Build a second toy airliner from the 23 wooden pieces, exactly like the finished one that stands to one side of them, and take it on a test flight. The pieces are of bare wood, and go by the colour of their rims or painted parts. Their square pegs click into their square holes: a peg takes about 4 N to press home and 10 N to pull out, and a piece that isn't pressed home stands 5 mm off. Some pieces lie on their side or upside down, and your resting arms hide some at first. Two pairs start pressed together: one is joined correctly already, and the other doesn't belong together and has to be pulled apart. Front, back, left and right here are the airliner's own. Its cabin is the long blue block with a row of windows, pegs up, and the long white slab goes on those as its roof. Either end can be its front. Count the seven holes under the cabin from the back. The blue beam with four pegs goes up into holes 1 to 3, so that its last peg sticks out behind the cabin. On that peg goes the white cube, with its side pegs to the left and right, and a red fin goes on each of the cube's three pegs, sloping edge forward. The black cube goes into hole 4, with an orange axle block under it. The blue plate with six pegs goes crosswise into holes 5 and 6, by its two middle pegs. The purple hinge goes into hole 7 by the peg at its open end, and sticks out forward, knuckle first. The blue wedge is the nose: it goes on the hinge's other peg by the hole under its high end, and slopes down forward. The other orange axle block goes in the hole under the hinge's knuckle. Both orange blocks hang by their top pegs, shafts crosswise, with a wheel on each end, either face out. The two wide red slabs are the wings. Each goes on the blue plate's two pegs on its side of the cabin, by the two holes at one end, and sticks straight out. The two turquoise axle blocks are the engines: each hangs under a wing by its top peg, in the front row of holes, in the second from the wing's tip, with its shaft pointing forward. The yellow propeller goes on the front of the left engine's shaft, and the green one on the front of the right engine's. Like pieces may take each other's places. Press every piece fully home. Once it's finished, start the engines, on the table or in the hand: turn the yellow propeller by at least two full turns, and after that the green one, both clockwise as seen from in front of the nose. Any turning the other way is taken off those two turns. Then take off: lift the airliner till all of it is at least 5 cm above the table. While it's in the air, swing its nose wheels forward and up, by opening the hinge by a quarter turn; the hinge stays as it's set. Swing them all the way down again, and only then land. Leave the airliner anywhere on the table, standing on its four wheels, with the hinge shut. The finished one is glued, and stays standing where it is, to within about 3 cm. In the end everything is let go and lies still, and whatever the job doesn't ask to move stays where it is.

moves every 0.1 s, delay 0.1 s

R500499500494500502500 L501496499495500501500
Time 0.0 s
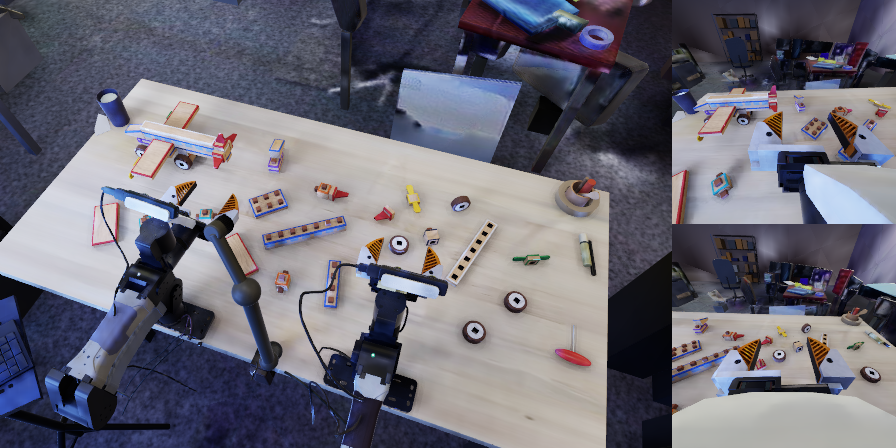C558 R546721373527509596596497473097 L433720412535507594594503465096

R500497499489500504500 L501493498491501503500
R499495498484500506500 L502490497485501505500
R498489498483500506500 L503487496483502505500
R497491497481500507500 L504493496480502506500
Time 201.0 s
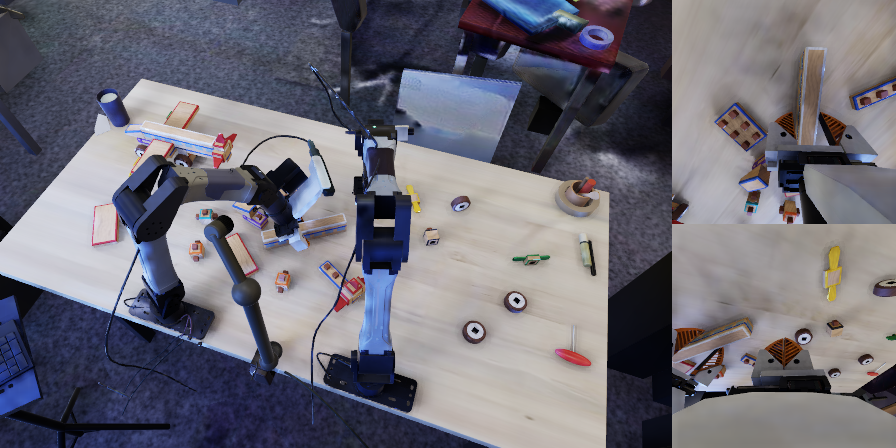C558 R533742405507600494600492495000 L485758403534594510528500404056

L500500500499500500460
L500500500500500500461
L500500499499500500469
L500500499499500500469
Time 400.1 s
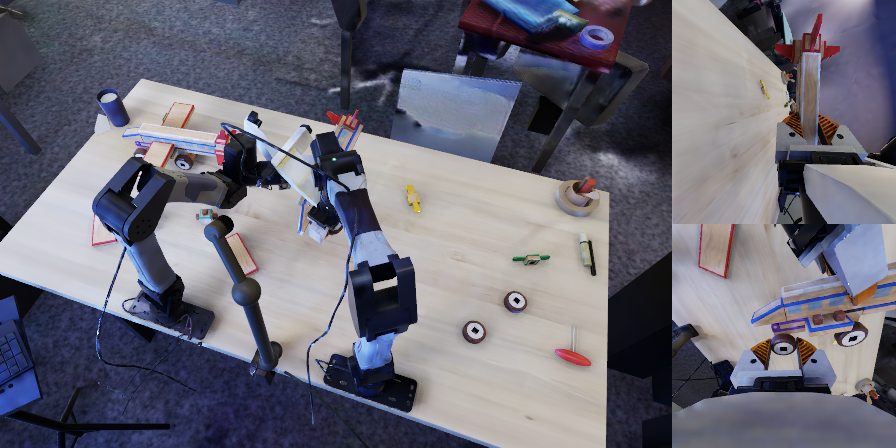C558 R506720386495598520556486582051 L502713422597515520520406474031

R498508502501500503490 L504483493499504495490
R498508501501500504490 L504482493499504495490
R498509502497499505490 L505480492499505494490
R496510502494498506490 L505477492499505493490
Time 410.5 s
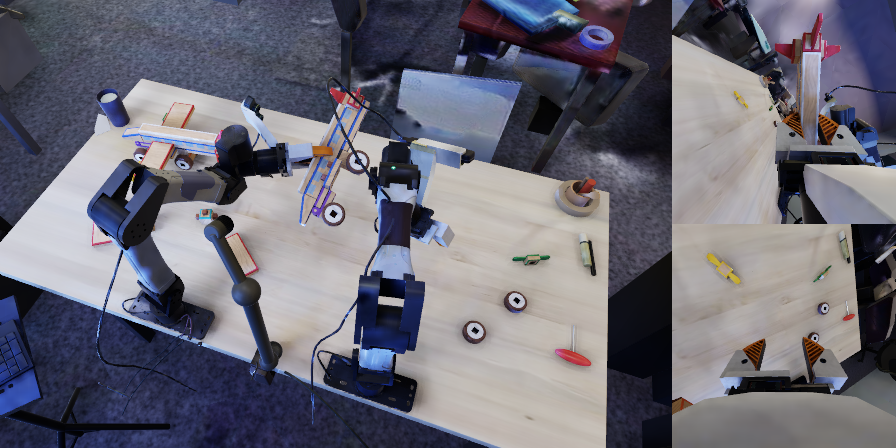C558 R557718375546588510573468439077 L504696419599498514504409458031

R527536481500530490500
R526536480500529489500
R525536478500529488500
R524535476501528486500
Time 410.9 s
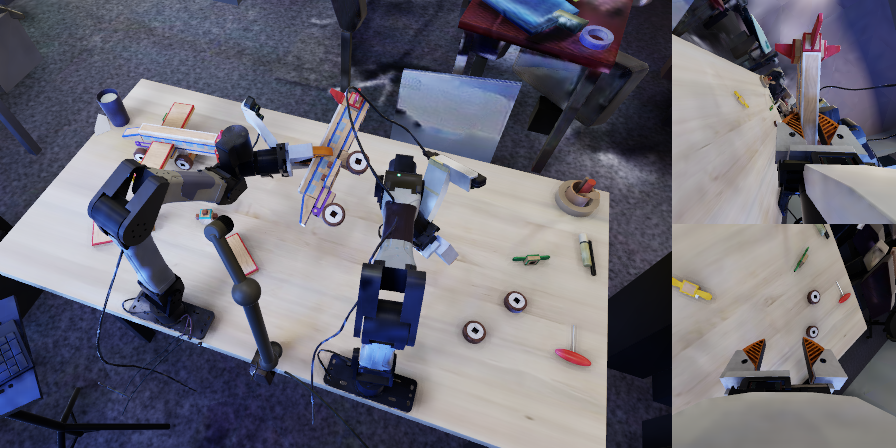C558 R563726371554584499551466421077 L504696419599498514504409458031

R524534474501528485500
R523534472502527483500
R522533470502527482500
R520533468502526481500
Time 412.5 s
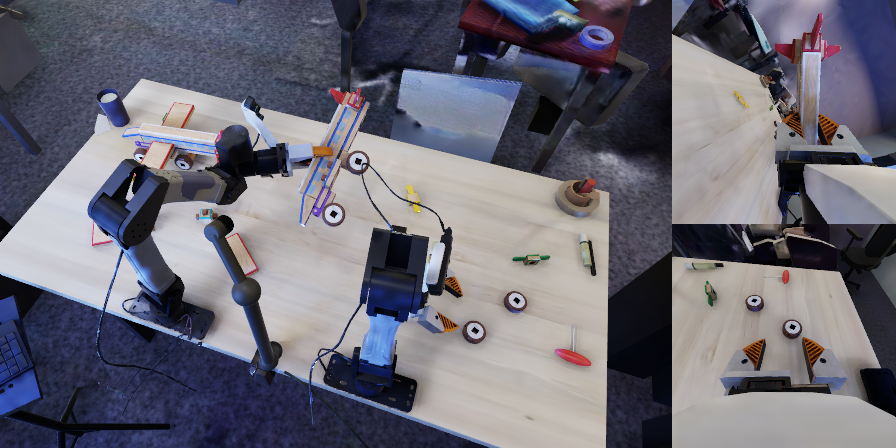C558 R578752346582549470470492405077 L504696419599498514504409458031

R503506480498501489500
R503506481498500489500
R503506481497500489500
R503506480497500489500
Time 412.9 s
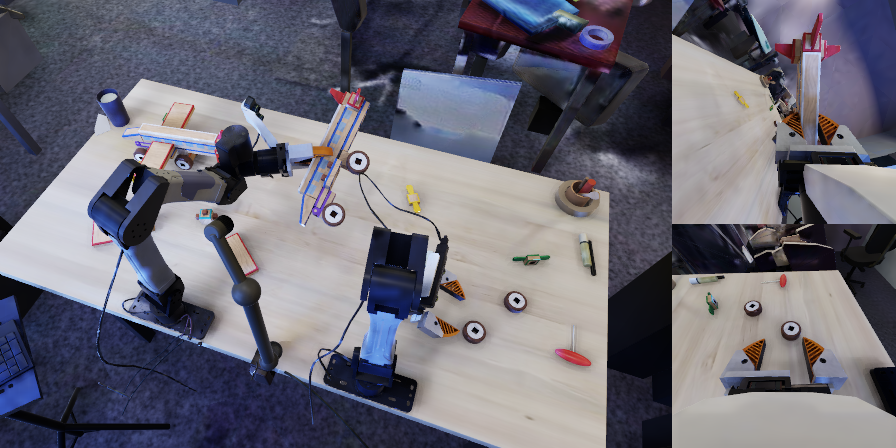C558 R579754344585544471467501406077 L504696419599498514504409458031

R502504483496500492500
R501502485494499494500
R500501486493499495500
R500501485491499496500
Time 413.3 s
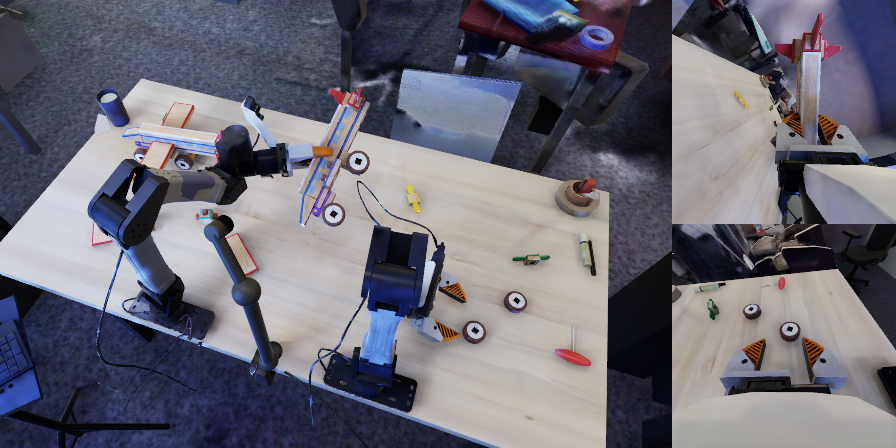C558 R580755344587541472466508406077 L504696419599498514504409458031

R499501483490499497500
R499501483490499497500
R499501486491499498500
R499499492494499499500
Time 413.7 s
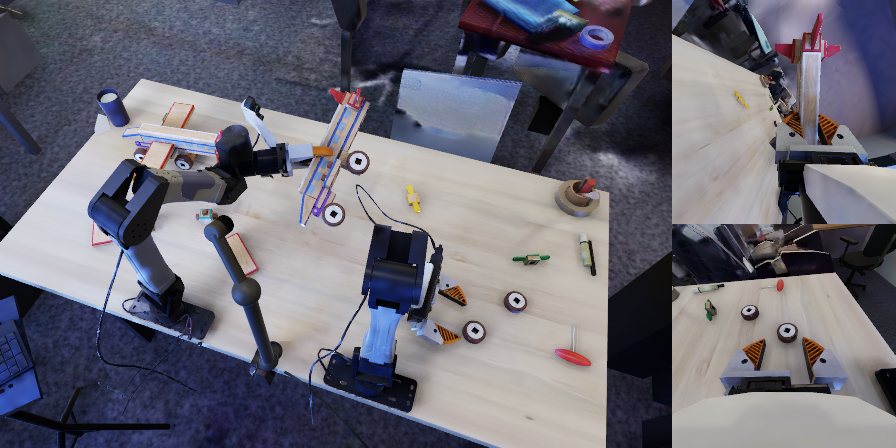C558 R580755341588538471467505406077 L504696419599498514504409458031

R499499496496499500500
R499499497
R499500497
hold
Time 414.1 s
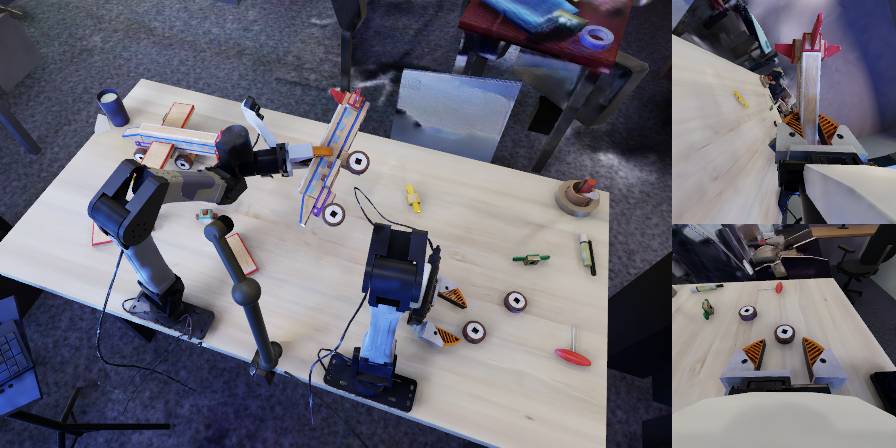C558 R580755340588536470467502405077 L504696419599498514504409458031

hold
hold
hold
R506503498
R512506496
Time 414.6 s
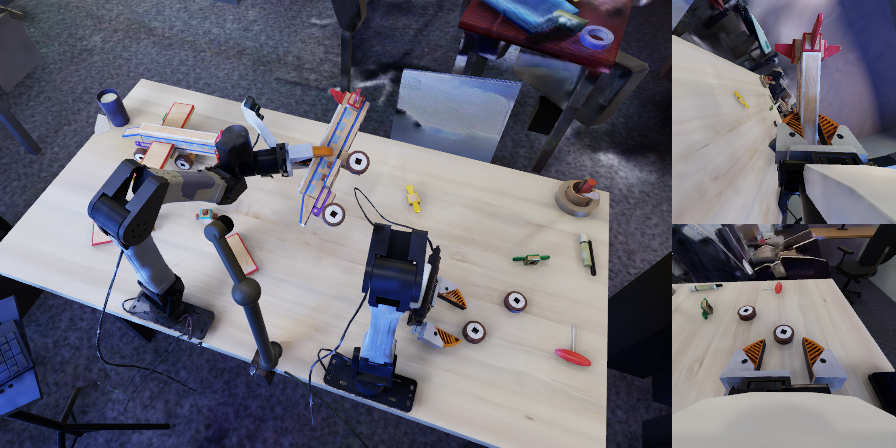C558 R580755339588536470468500405077 L504696419599498514504409458031

R517507497
R519505501504501499500
R518503507505500498500
R514501509505499497500
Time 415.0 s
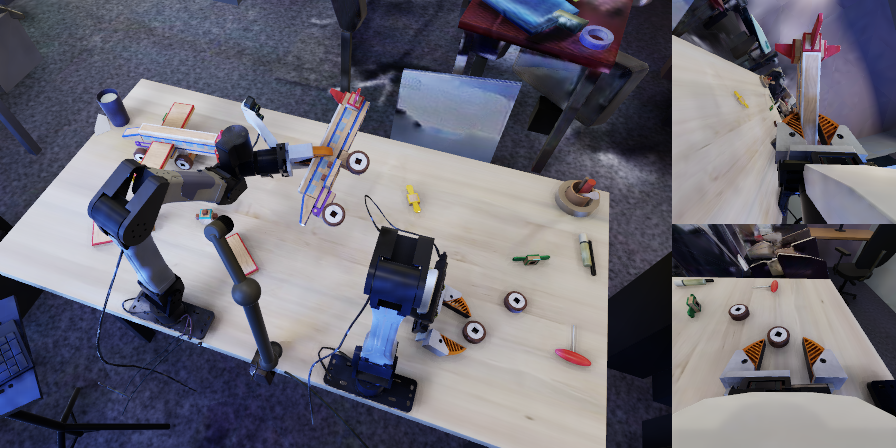C558 R583758336587537468467496406077 L504696419599498514504409458031

R513499508505499497500
R513498506505499497500
R514498505505500497500
R514497505505500497500
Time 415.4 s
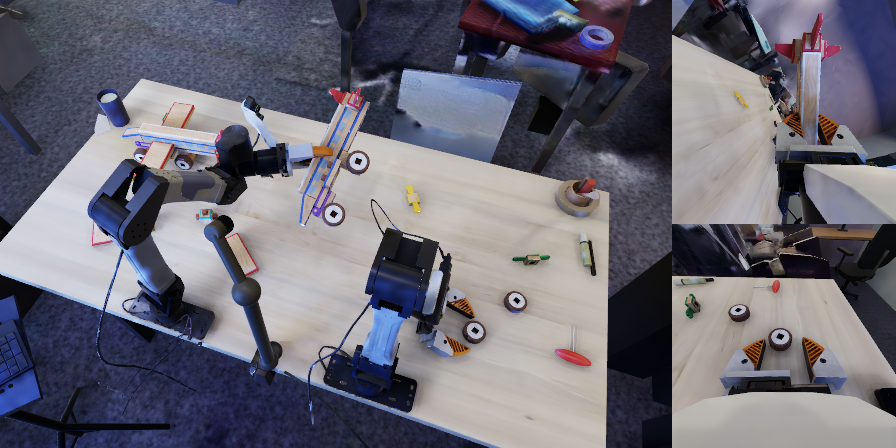C558 R585759335587537469468496405077 L504696419599498514504409458031

R514497506505500497500
R511496506505500497500
R509496507505500497500
R507495508506500497500
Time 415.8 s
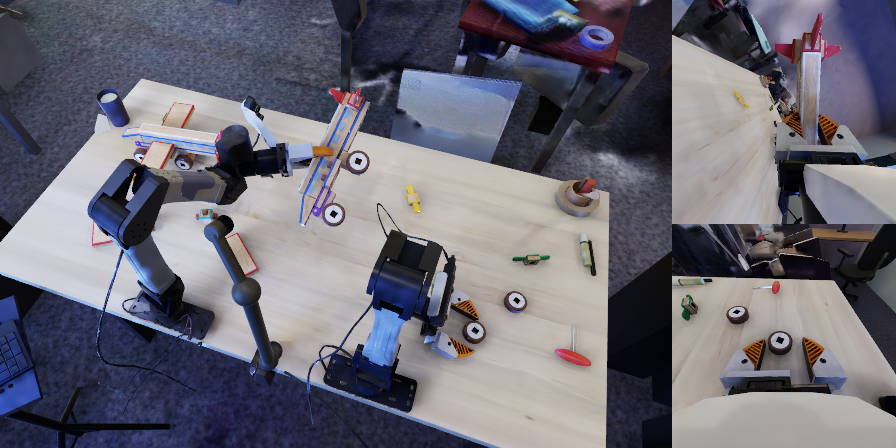C558 R588760335588537469468496405077 L504696419599498514504409458031

R506496507506501497500
R505496505505501497500
R505496505505501497500
R505496504505501498500
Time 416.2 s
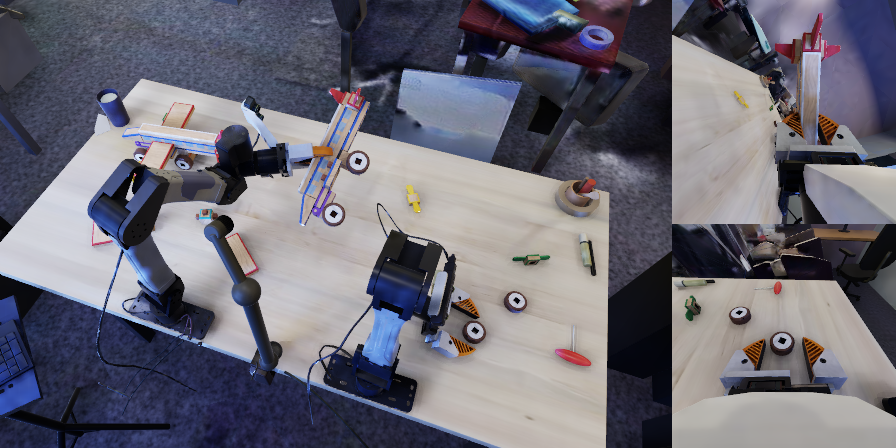C558 R588760336588537470469497405077 L504696419599498514504409458031

R504497503504501498500
R502498502
hold
hold
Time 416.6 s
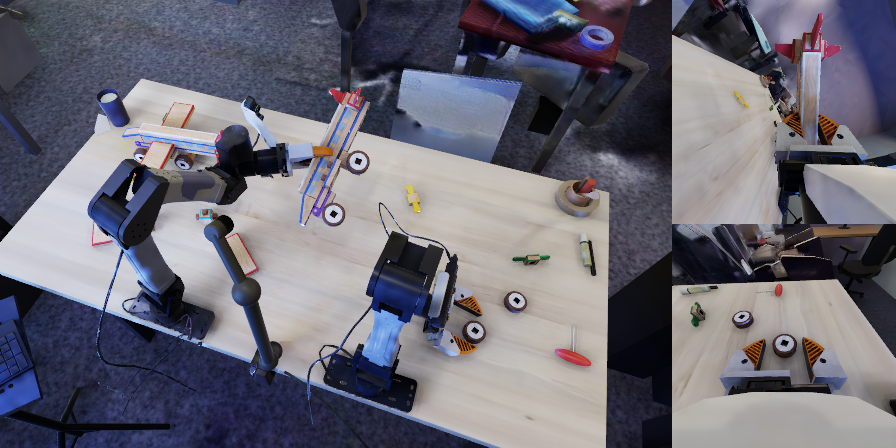C558 R589759337588536470468502405077 L504696419599498514504409458031

hold
R499500500499500500460
R499500500499500500460
R500500500499500500460
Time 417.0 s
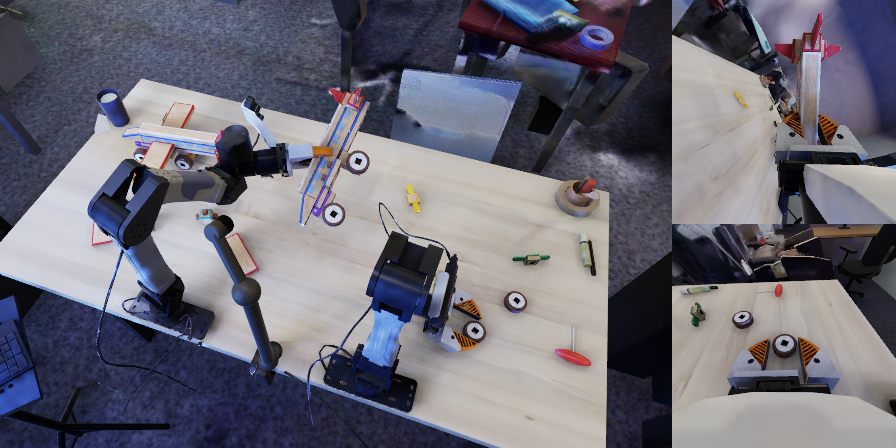C558 R589758337589536470468502405055 L504696419599498514504409458031

R500501500499500500460
R500501500499500500460
R500501500499500500460
hold
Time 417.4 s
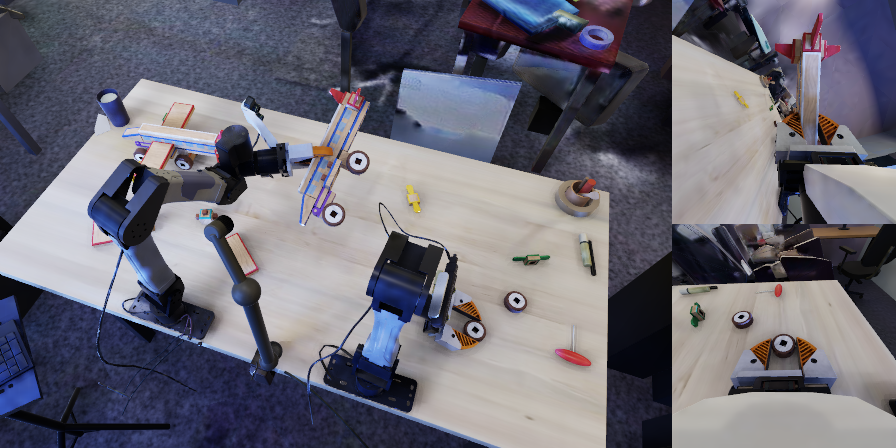C558 R589759336588536470468501405051 L504696419599498514504409458031

hold
hold
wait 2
R500492501 L494496493501502501490
R500484501 L489492486502504502490
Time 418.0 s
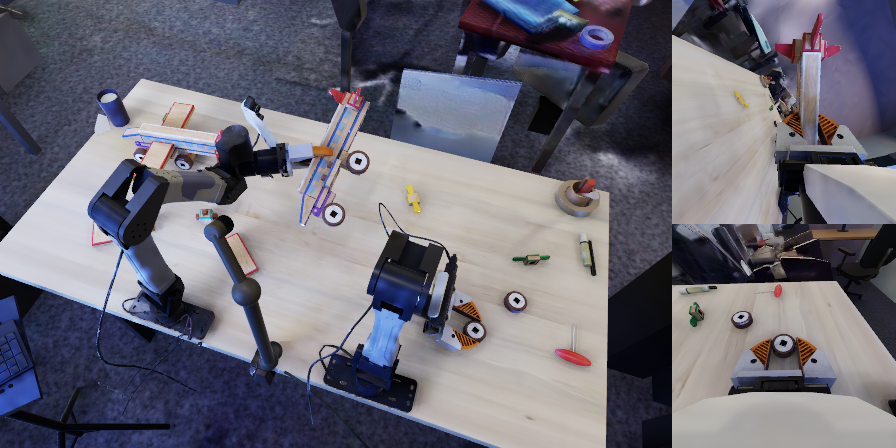C558 R589759336588535470467500405051 L504696419599498514504409458031

R502479506502499506490 L484489476504507503490
R504477511503498511490 L478485468505508504490
R503485516503495519490 L475486461506510504490
R500495516500492525490 L475492459506511505490
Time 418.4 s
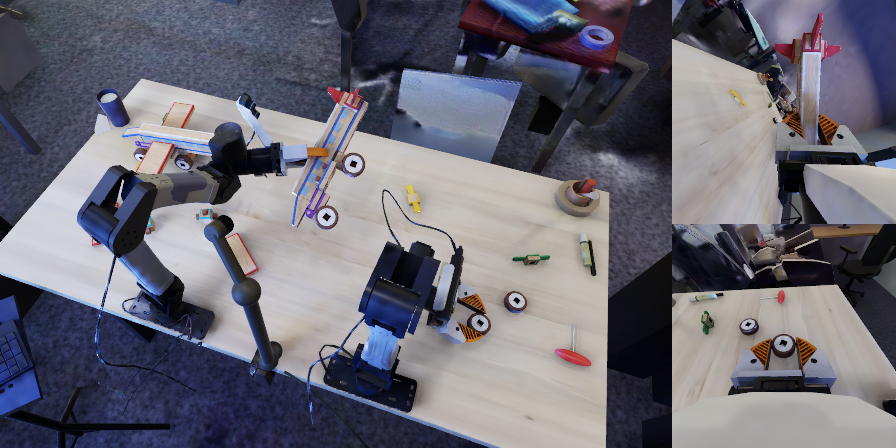C558 R591751339588538471467504406051 L501691414600498510503412453031

R495504517498488529490 L476501457506511506490
R491508519498485530490 L477508458505511507490
R488508522499482530490 L477511457506511507490
R486506525501480529490 L478511457507511506490
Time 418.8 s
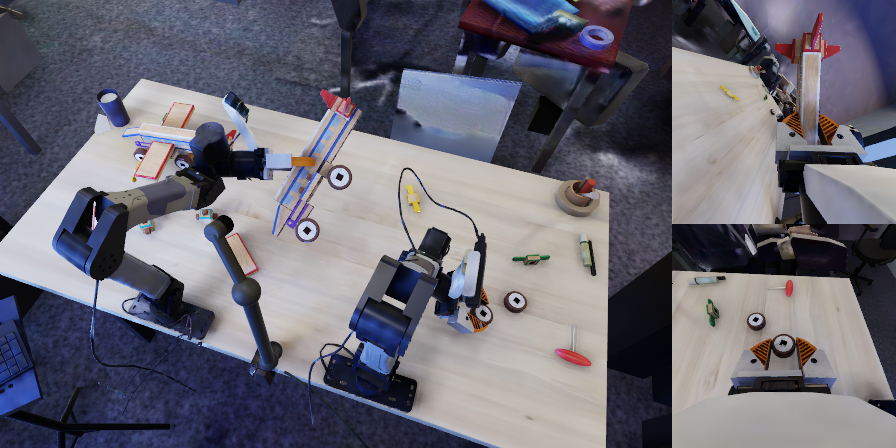C558 R591749344579557476474496403051 L494686403600499500499418443031

R484504527502479527490 L478513456509511505490
R482502529503477525490 L479515456510512504490
R479501530503476524490 L480519456512512503490
R478499530504475523490 L481521456514512503490
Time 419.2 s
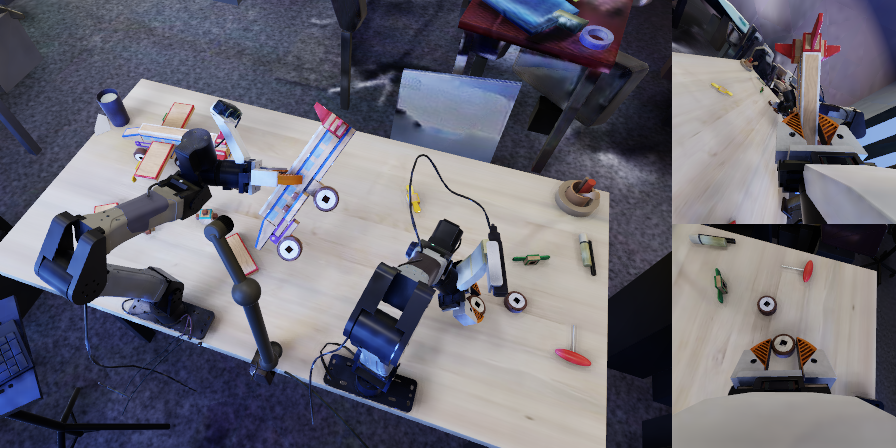C558 R588749349566574488492491401051 L489685391600501490494427432031

R477496531505475522490 L483524457516512502490
R476494532506474520490 L485525458518513501490
R474492532506473519490 L489528461519512500490
R472491532507472518490 L491531464520512499490
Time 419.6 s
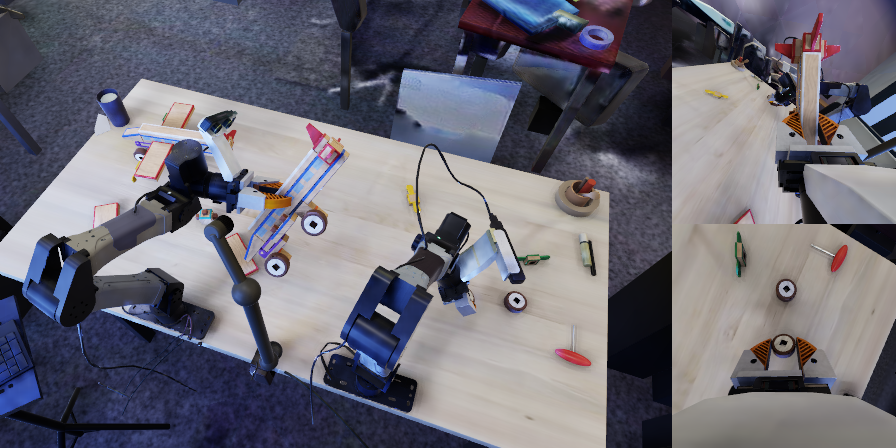C558 R583749356552586500514491401051 L484687380598502482486444418031

R471489531508472518490 L494532467520511498490
R471487531509472517490 L496531470521511497490
R469485531510472516490 L499530474522510496490
R468484532510471515490 L500528476524509495490
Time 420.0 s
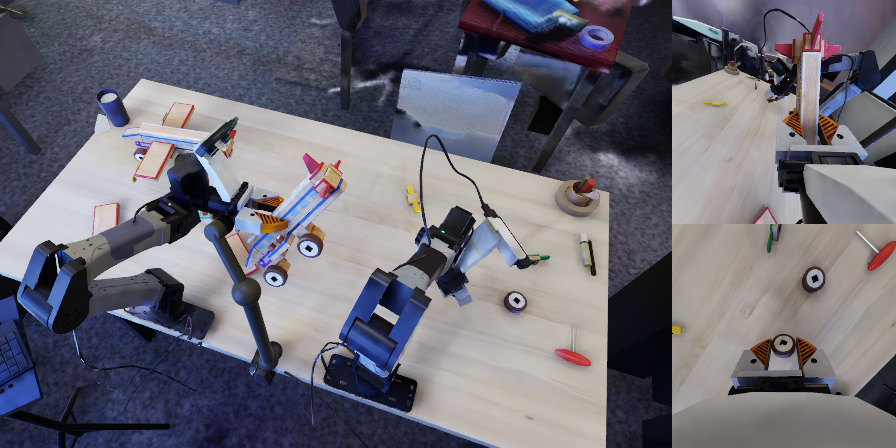C558 R576747361536593511537497407051 L483694372597503475477465409031

R466482531511471515490 L502527479525508494490
R465480531512471514490 L504528482525507494490
R464480529513471514490 L506529486525506493490
R462479528513470513490 L507530488525505493490
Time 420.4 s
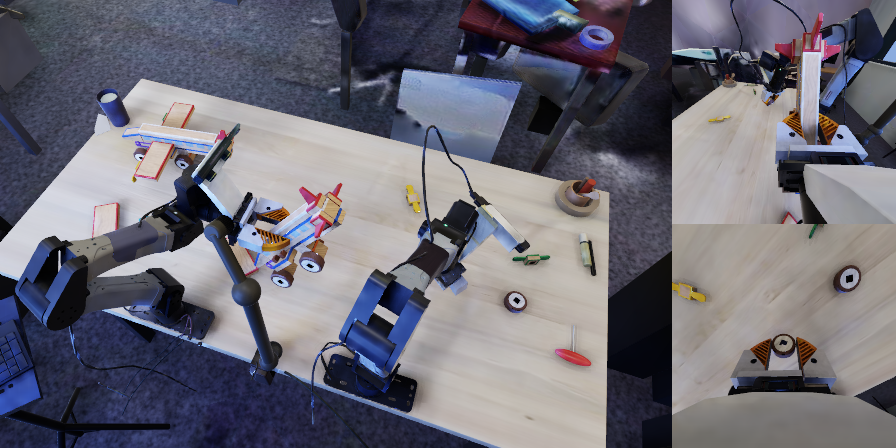C558 R569745367519596522558507419051 L485700367595504468468493405031

R461477528514470513490 L508531489525504493490
R460475528515470513490 L509529489526503492490
R459473527516470513490 L510527490526502492490
R457473526516470513490 L510527491526502491490
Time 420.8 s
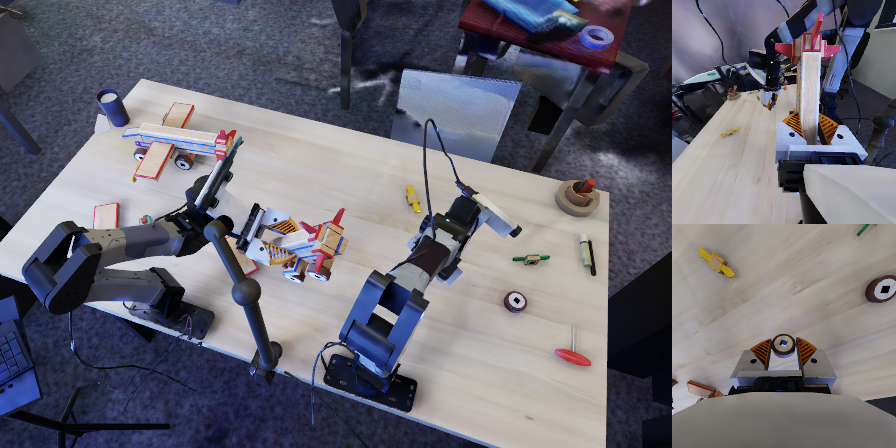C558 R561741371503595530573518435051 L488707363594505465465519408031

R455473524517469513490 L511525492527501491490
R454472523517469513490 L511524492527501490490
R453471521518470513490 L511521493527500490490
R453470521519470513490 L511519494528499489490
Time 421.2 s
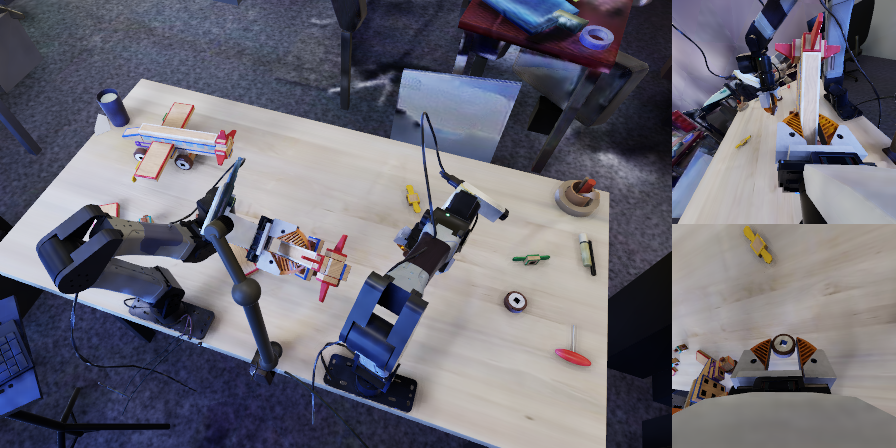C558 R552736375486592536584530456051 L492714361593505464466545417031

R452469519519470513490 L512508500526498489490
R451467517520471514490 L513498506525498489490
R451466516521471514490 L509495507518498492490
R451465514521472515490 L506494505512499495490
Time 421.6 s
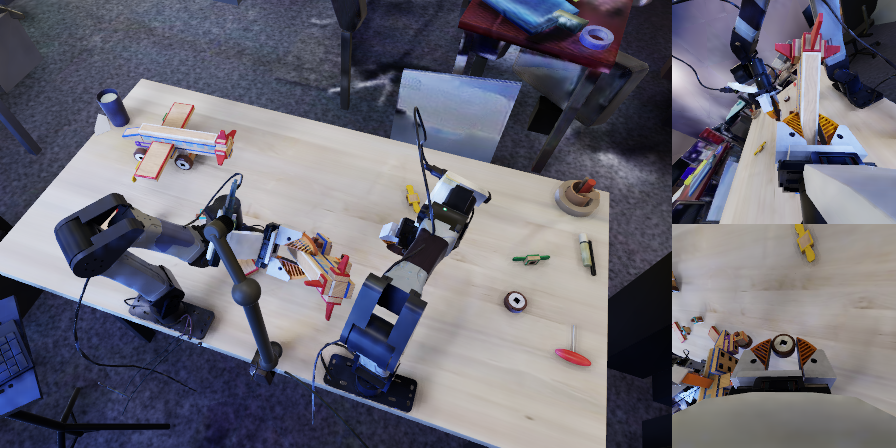C558 R542731378469586540589541481051 L496717361594505467472566431031

R450464511522472515490 L503497501506500498490
R450463510523472516490 L501500499503501500490
R460469508519479514490 L501501498
R462469506518481514490 L501501498
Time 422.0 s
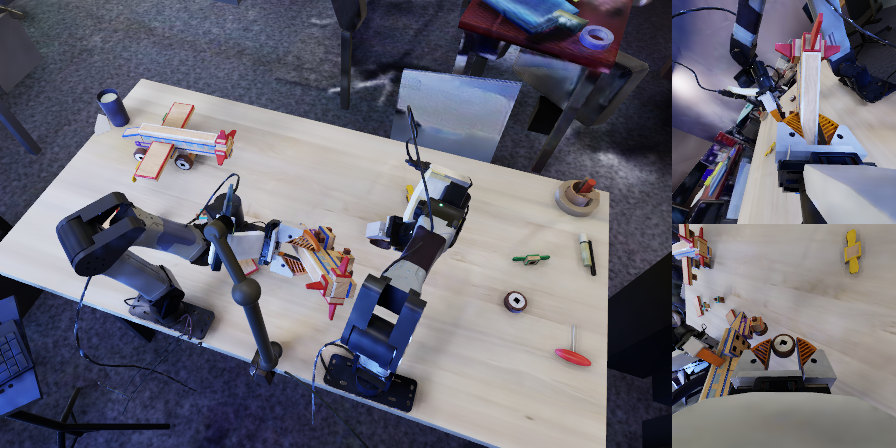C558 R532725379453578541587549507051 L497716363595504468476573436031

R465470505518483513490 L500501498
R465470504518483513490 L500502498
R470472505516486512490 L499502498
R472475503515488511490 L499501498
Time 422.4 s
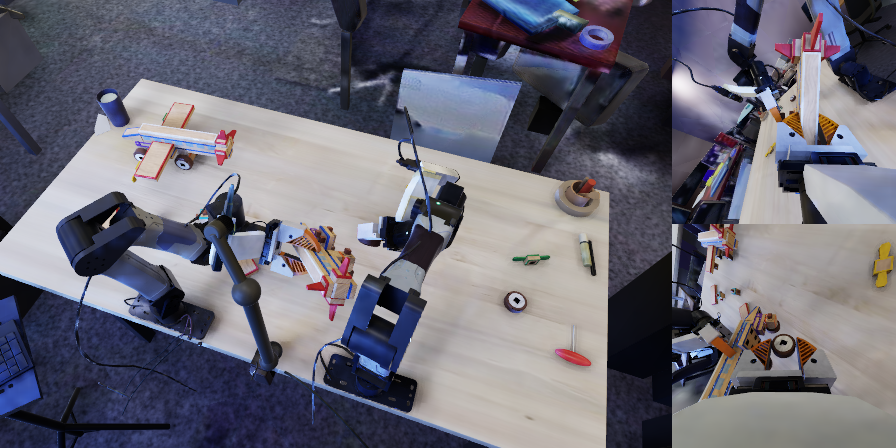C558 R526722379443571540582553522051 L498716363595505468475573436031

R474478502514490511490
R475479501514491511490 L499498499
R475481499513492511490 L499498499
R475482497512492511490 L499498499
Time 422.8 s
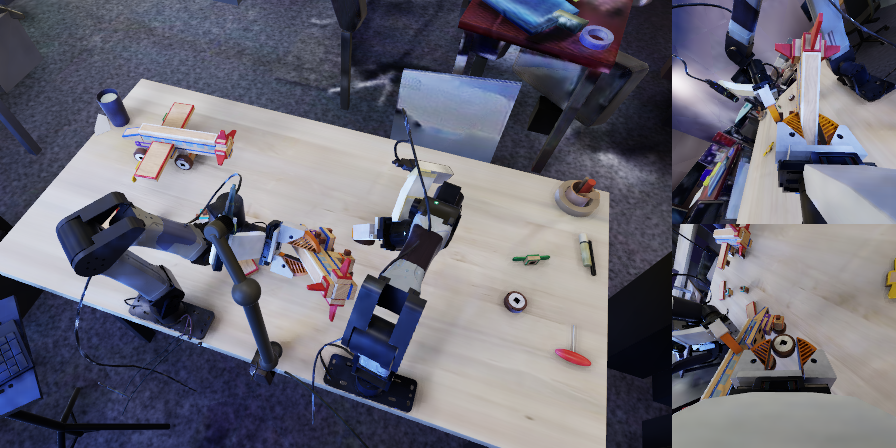C558 R523721379438568540579554530051 L497717363595505468474572436031

R475482496512492510490 L500498499
R476482497512492510490
R478483498511493510490
R481483499510494510490
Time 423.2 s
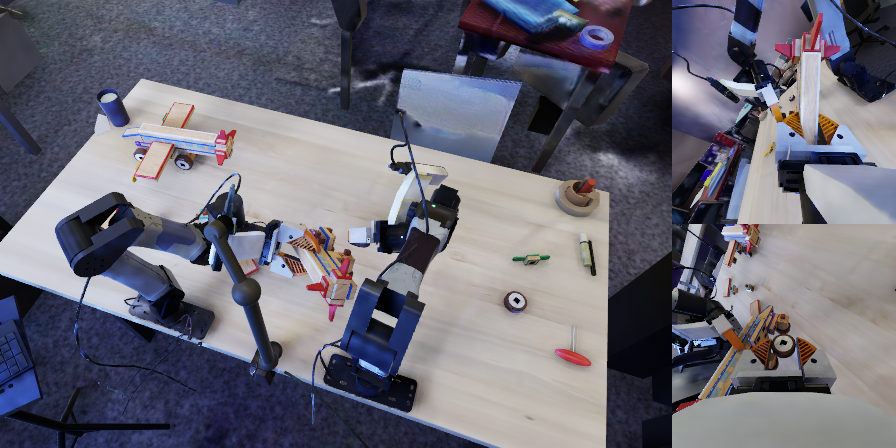C558 R520720377435565539576554535051 L497716362594505468474573436031

R483483500509496509490
R484484500508496509490
R484484500508496509490
R484484500508496509490
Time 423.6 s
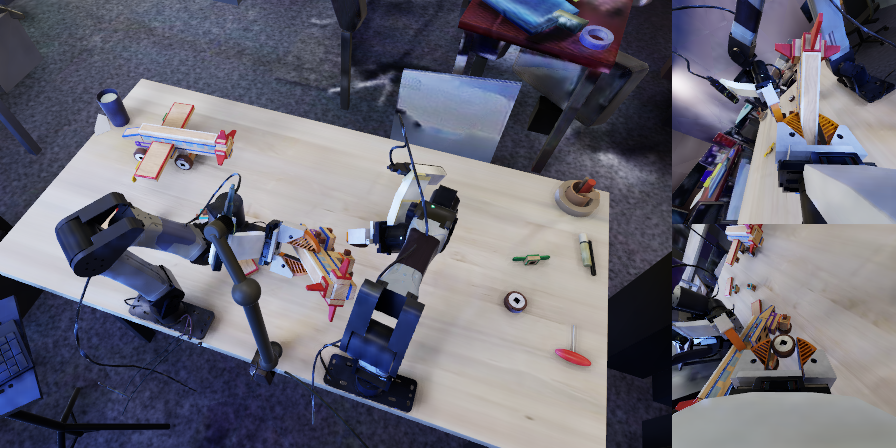C558 R519720377434564539575554537051 L497716362594505467474573436031

R486485501507497509490
R489487502506498508490
R492490502504499506490
R494493502503499505490
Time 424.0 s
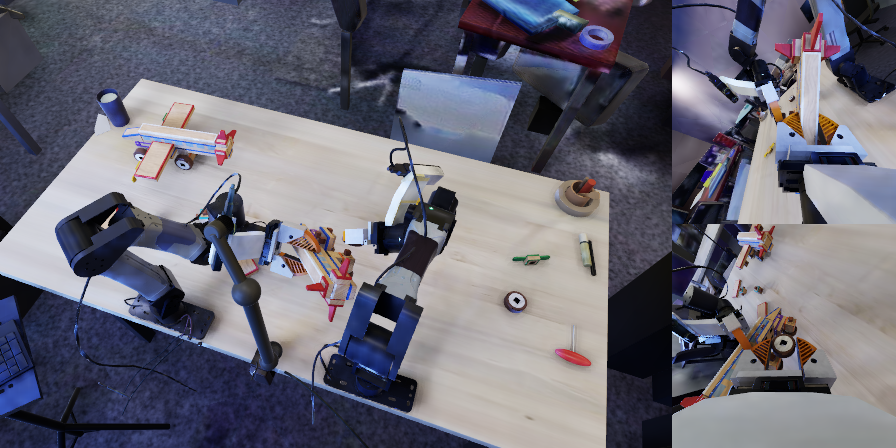C558 R516718377431559541572556541051 L497716362594505467474573436031

R497495502502499503490
R499498502
hold
hold
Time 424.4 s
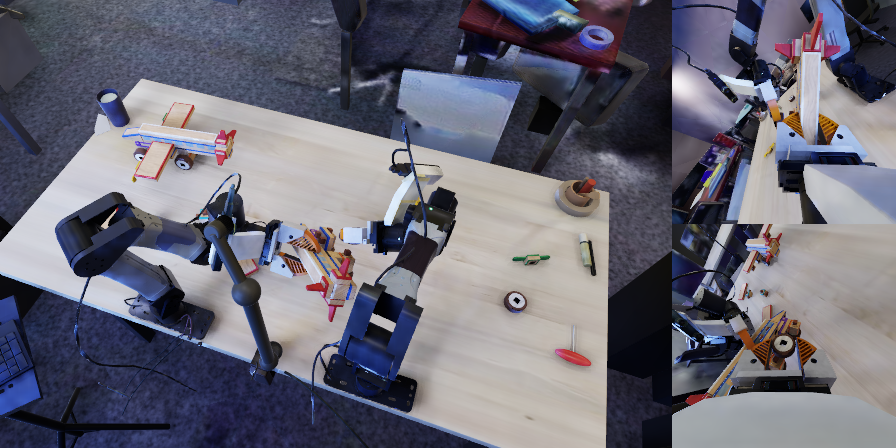C558 R515716377428556541569558543051 L497716362594505467474573436031

R502501501
R502501501
R502501501
R502501501
R502501501
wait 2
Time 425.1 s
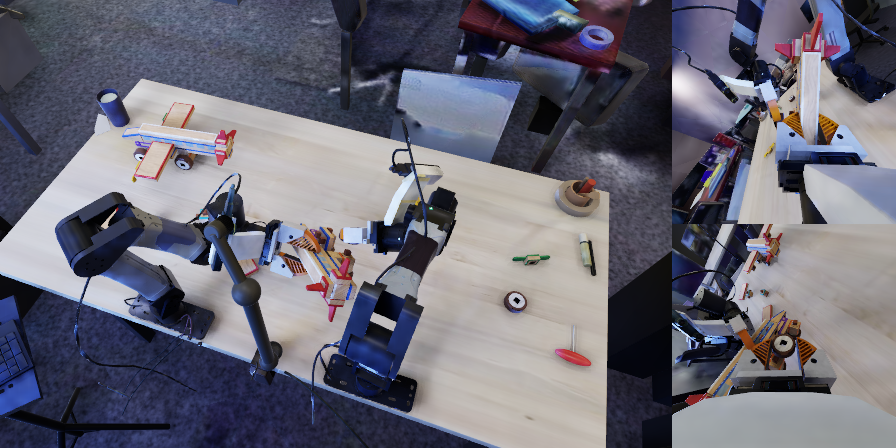C558 R515716377428555541569558543051 L497716362594505467474573436031

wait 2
R501497496500501499490
R500495492
R500493488500501498490
R500490485501501497490
R500490484501502497490
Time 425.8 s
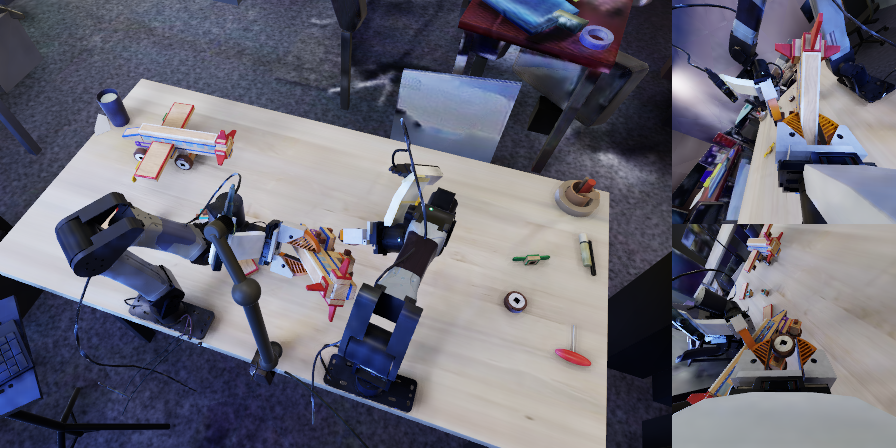C558 R515715376428556541569558543051 L497716362594505467474573436031

R500491484500502497490
R501495488
R501498491
R502500494
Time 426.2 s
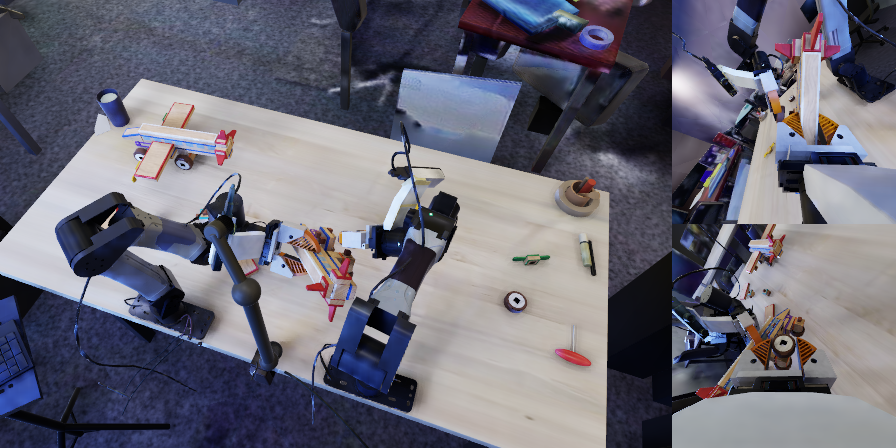C558 R514713373429556543570557544051 L497716362594505467474573436031

R502500496
R503500497
R503500497
R502500498
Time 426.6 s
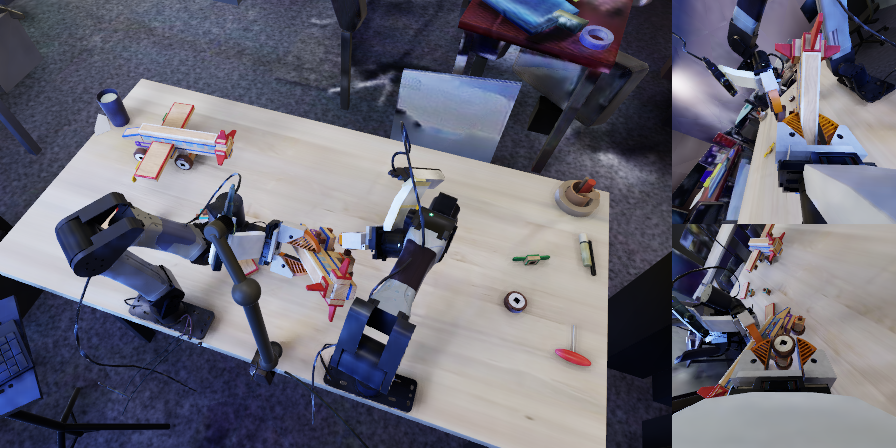C558 R514713372429556542570557543051 L497716362594505467474573436031

R501499498
hold
hold
hold
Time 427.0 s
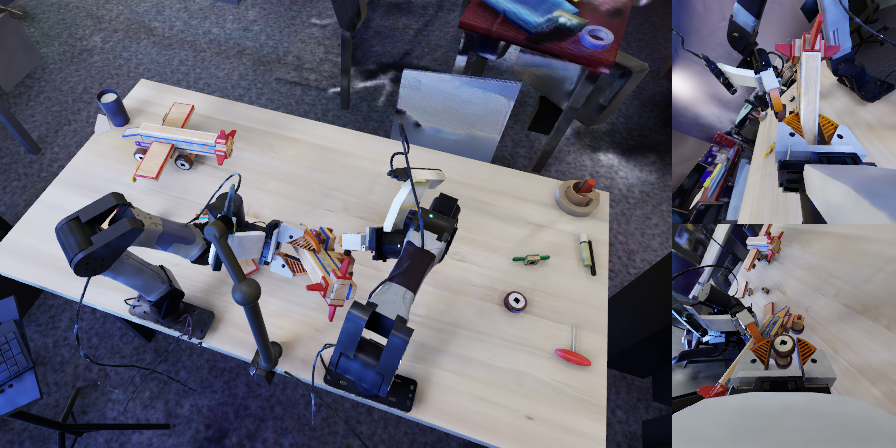C558 R515712371430557543571555543051 L497716362594505467474573436031

hold
R500502500501498503490
R500503499501495505490
R499504499501493508490
R496503499501492510490
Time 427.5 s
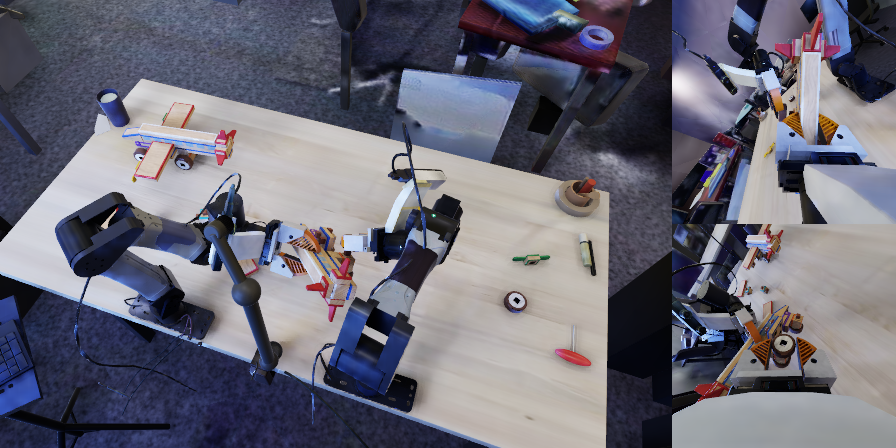C558 R516714371429557541571556544051 L497716362594505467474573436031

R494499499502494509490
R493495499502496507490
R493493500503498506490
R494493501502499506490
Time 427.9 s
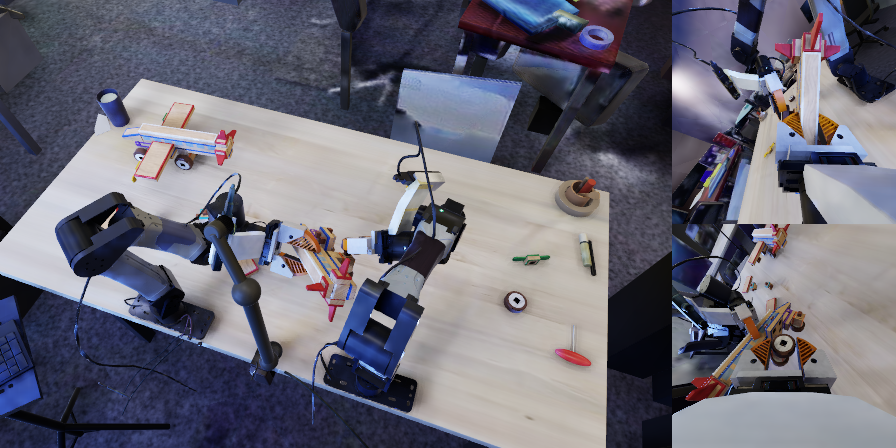C558 R516715371425555537566558547051 L497716362594505467474573436031

R495494501501499506490
R495495501500500506490
R496496501500500505490
R498498501500500503490
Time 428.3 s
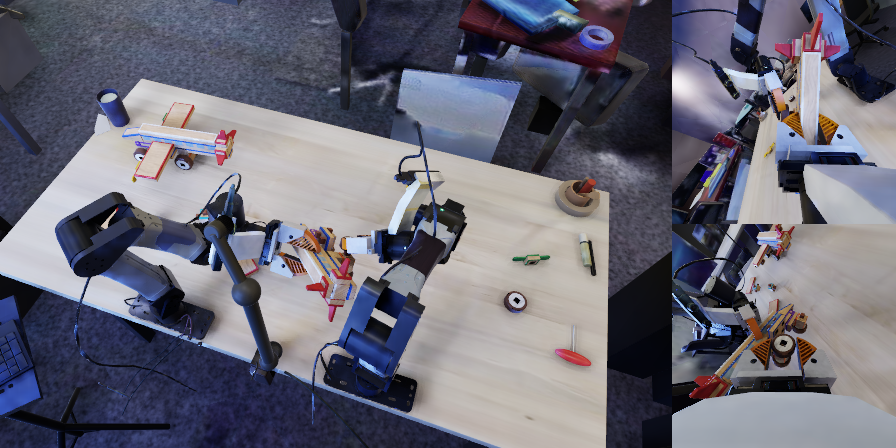C558 R515714371423552537564559549051 L497716362594505467474573436031

hold
hold
hold
hold
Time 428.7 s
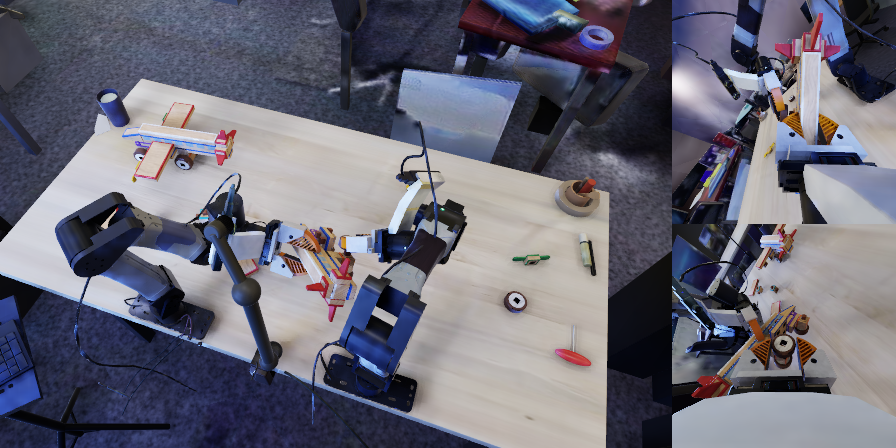C558 R515714371422550537563561549051 L497716362594505467474573436031

hold
R499503498498500500490
R498505496497500501490
R497507495497500502490
R496509493496500502490
R496510493496500502490
R497508494496500502490
R498506496497500501490
R498506496
